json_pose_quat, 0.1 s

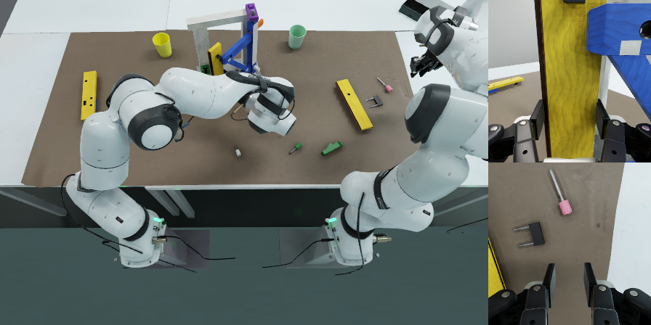R 505 -655 186, 10 0 -99, 8 -100 0, 31. L 503 97 179, 66 75 -1, 75 -66 0, 57. Camera -226 3 1034, 40 0 -92, -1 -100 0
{"right": {"position": [0.505, -0.655, 0.186], "rotation": [0.000, -0.998, -0.041, -0.050], "gripper": 0.031}, "left": {"position": [0.503, 0.097, 0.179], "rotation": [0.287, -0.648, -0.293, -0.642], "gripper": 0.057}}

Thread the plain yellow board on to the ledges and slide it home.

{"right": {"position": [0.505, -0.655, 0.185], "gripper": 0.032}, "left": {"position": [0.501, 0.096, 0.177], "rotation": [0.287, -0.645, -0.293, -0.645], "gripper": 0.017}}
